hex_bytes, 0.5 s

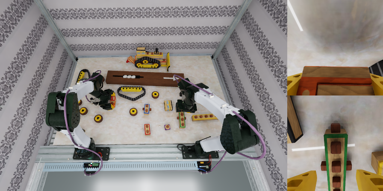R 231 776 329, 0 100 1, 100 0 -5, 46. L -211 804 403, 44 90 0, 4 -2 100, 63. Camera 848, -1 87 49, 100 1 0

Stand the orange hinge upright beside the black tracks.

8008008008008008008158437FF895800800800C2B
